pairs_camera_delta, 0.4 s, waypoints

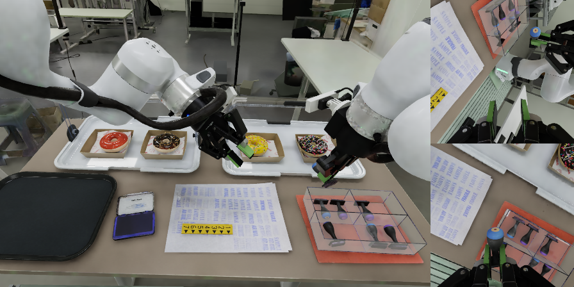R 252 71 558, -11 63 77, 88 -30 37, 14. L 62 30 553, 70 71 -4, 54 -56 -63, 37. Camera 573, 3 -78 -63

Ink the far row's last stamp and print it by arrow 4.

R: position x=-80 y=+4 z=-8 rotation rx=+6.2 ry=-16.5 rz=-5.1 grip=-14 | L: position x=+0 y=+0 z=+0 grip=+1
